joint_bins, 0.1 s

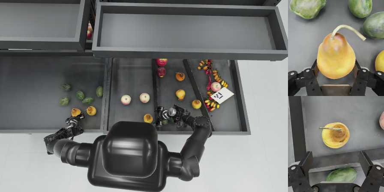R joints 53 -20 -12 63 39 -7 -27, 298 -120 111, 0 44 -90, 100 1 0, 87. L joints -9 31 -26 -42 -98 -11 -4, 261 514 30, 52 26 -81, 44 -90 0, 68. Camera 44 -46 1406, 31 2 -95, 11 -99 2

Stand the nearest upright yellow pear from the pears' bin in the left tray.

124 136 127 116 128 132 128 255 128 128 128 128 128 128 128 254
